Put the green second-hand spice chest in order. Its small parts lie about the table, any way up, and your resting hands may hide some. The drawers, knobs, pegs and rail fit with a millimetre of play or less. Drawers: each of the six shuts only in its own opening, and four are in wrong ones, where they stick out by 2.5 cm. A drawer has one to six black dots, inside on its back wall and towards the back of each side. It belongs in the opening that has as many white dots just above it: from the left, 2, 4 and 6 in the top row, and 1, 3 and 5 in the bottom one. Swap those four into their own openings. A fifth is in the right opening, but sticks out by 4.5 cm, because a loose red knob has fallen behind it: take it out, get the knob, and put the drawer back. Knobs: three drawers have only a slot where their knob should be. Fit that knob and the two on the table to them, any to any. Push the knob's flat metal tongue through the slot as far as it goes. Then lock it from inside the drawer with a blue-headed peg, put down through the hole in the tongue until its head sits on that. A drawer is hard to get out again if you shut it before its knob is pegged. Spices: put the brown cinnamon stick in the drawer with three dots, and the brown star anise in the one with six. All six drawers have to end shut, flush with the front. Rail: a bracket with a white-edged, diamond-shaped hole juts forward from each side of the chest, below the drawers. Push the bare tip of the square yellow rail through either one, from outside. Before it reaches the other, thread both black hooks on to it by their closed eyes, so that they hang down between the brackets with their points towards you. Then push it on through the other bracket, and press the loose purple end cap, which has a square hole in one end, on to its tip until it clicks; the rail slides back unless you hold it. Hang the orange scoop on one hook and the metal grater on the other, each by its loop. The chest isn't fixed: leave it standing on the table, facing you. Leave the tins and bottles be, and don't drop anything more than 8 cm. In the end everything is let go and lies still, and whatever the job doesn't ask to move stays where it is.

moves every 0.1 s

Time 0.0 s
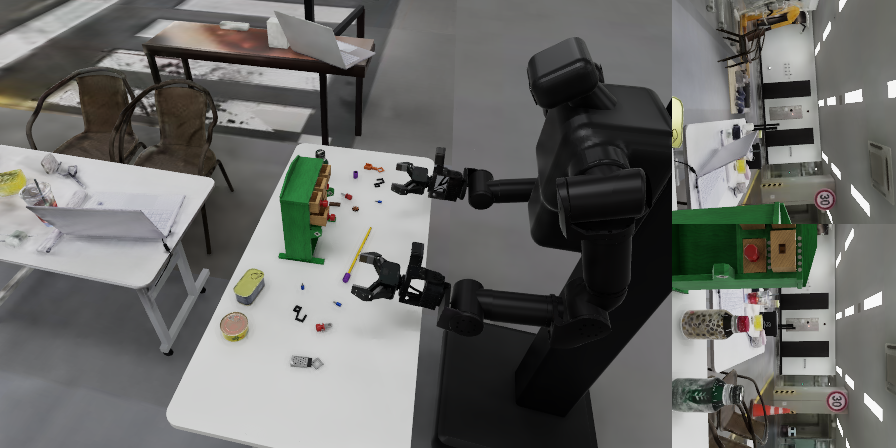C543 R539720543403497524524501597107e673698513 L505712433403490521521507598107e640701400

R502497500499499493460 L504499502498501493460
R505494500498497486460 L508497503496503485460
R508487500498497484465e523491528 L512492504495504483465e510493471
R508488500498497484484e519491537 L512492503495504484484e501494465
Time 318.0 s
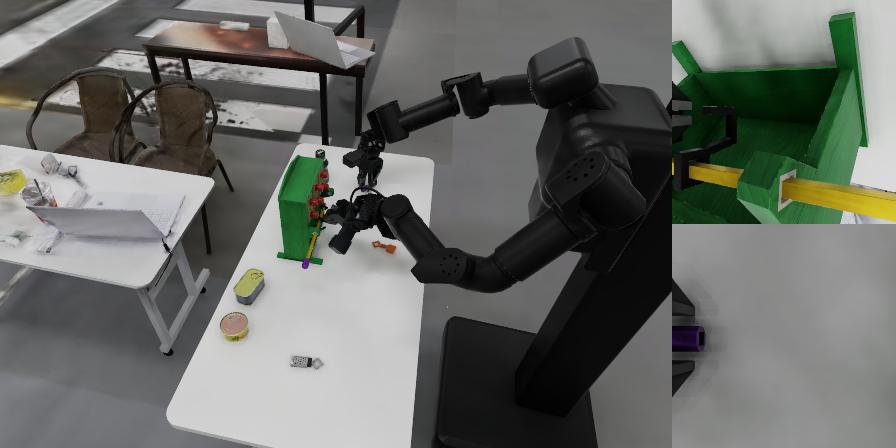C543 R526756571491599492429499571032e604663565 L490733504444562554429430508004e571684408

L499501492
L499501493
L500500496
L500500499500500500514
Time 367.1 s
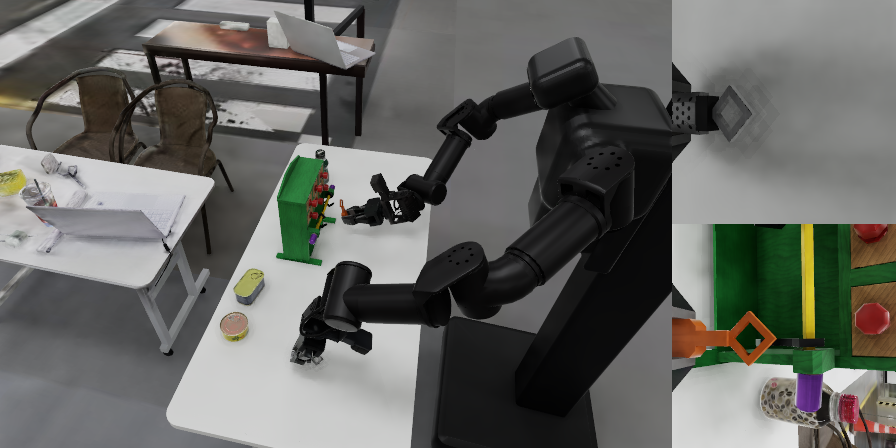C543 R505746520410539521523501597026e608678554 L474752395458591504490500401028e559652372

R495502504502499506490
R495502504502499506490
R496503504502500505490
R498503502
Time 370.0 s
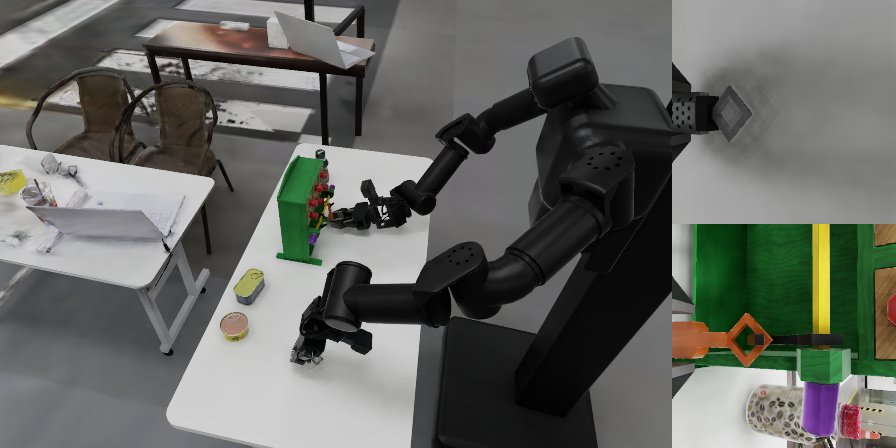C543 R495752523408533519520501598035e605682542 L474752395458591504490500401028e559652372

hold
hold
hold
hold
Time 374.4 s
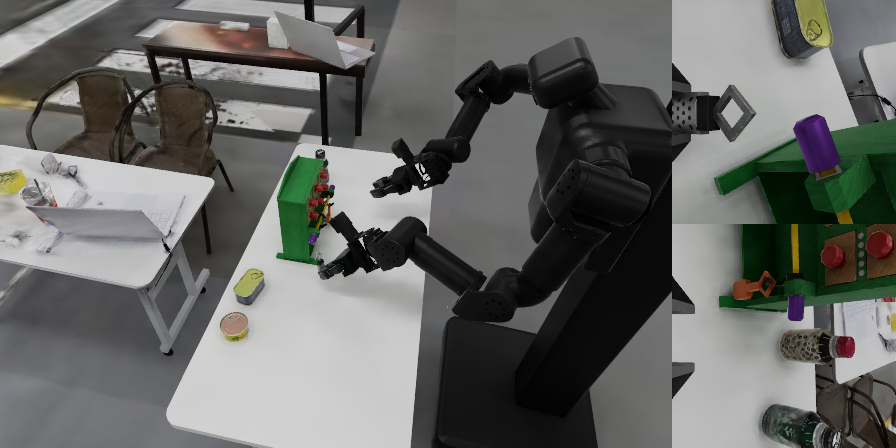C543 R529728533420557521526500597035e624659579 L490747461432571520547521586028e595698407

L508500525506496501490
L508499528506493503490
L513500538508493503490e511502518
L509502523505495501490e501500503
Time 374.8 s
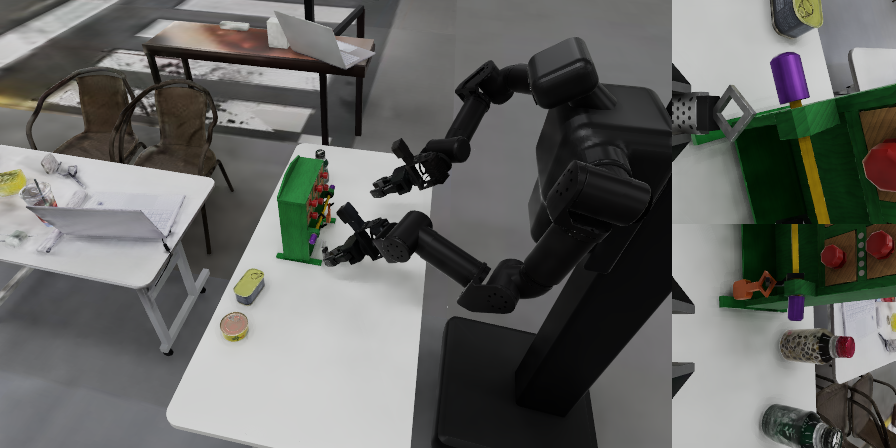C543 R529728533420557521526500597035e624659579 L494746473428567520539514591028e598699414

L507502522504496501490
L506498529506494503490
L511498537508494503490
L508501524504496502490
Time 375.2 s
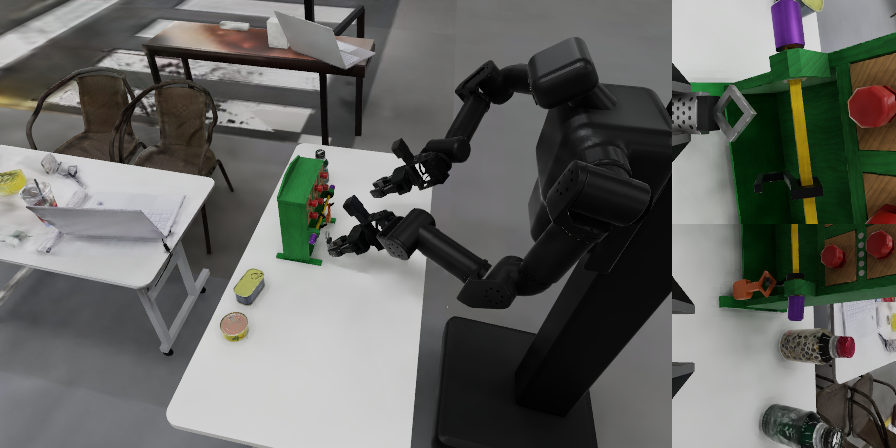C543 R529728533420557521526500597035e624659579 L496746483424562519530507595028e599699416

L506500519503497502490
L505499519503496502490
L506500519503497501490
L504499516503498501490
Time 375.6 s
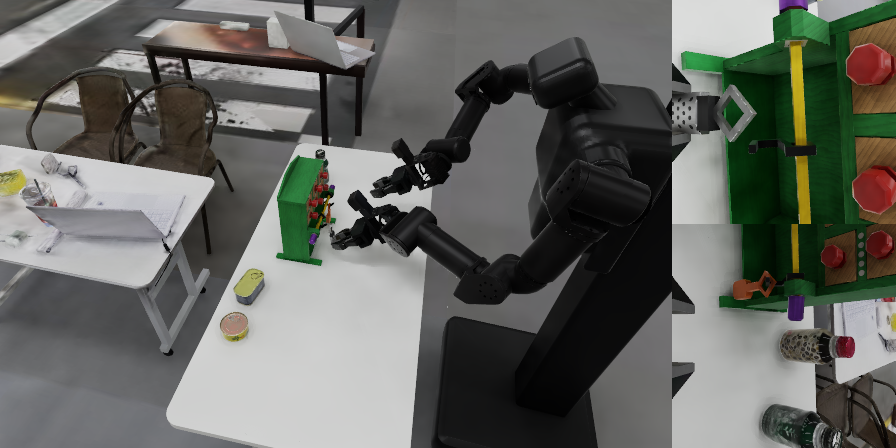C543 R529728533420557521526500597035e624659579 L498745490422560518525503597028e597698417

L503499512502498501490
L503500509501499501490
L503500509501499501490
L503500508502499501490e491497497
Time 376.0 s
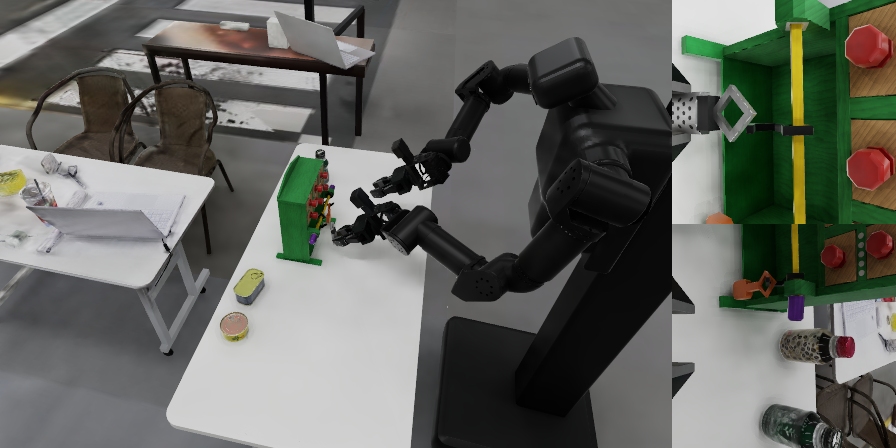C543 R529728533420557521526500597035e624659579 L499745494421558518523500597028e595698418

L502500509501499501490e489496497
L501500506500499501490
L501499506
L501500503
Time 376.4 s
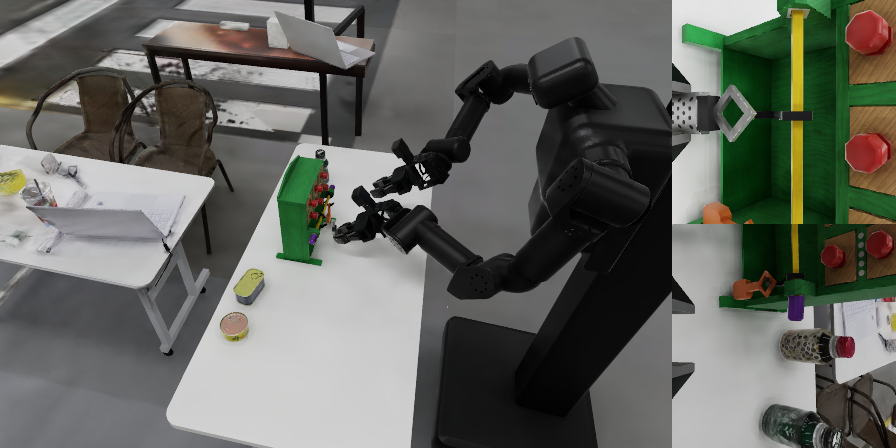C543 R529728533420557521526500597035e624659579 L499745496420557518522500598028e593697418

Le494498497
Le494498496
hold
hold
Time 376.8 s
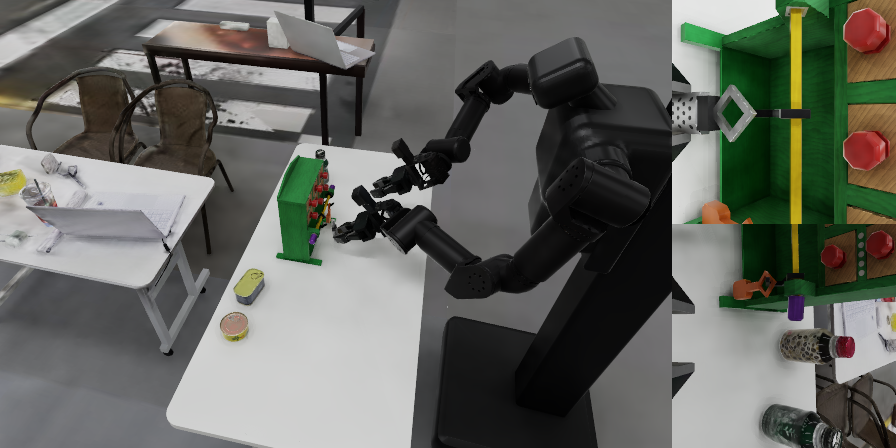C543 R529728533420557521526500597035e624659579 L499745496420557518522500598028e592696417

hold
hold
hold
hold
hold
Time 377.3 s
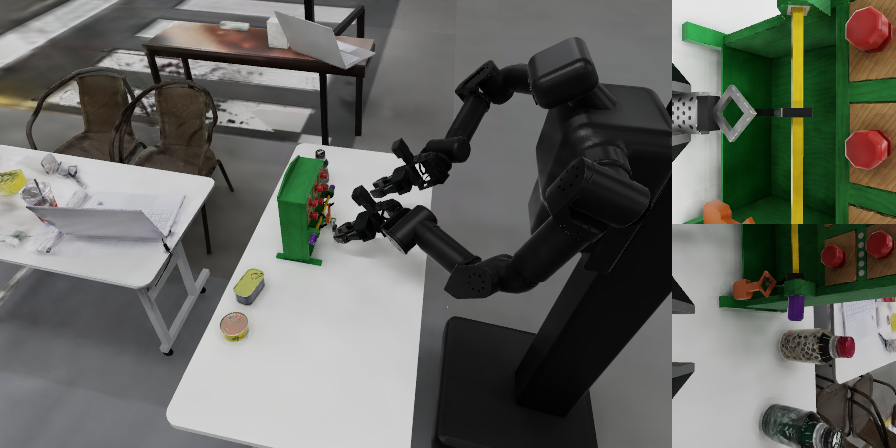C543 R529728533420557521526500597035e624659579 L499745496420557518522500598028e591696417

hold
L494500501500500501490
L487501503
L489502504
L493501503e486493499
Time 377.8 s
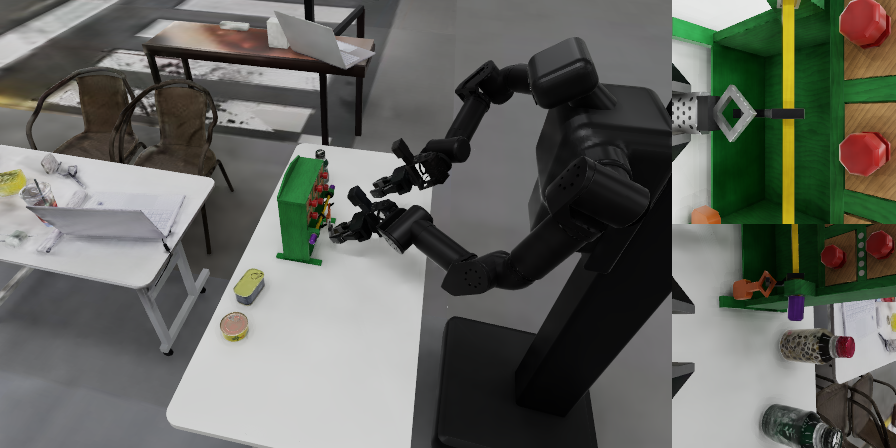C543 R529728533420557521526500597035e624659579 L496746497420557518521499598028e589695419

L495503501e485493496
L494503500
L496503501
L497504502
